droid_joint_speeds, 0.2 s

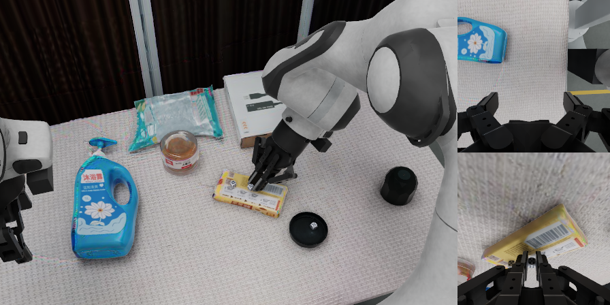R joints -19 28 16 -124 36 129 -5, 497 -170 43, -19 59 -79, -95 -31 1, 10. L joints 0 -40 0 -153 -1 111 44, 324 247 296, -3 -1 -100, -100 -1 3, 85. Camera -111 45 949, 61 -15 -78, -24 -97 0

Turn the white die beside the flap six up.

[0.00, 0.00, 0.00, 0.00, 0.00, 0.00, 0.00, 0.68, 0.00, 0.00, 0.00, 0.00, 0.00, 0.00, 0.00, 0.00]
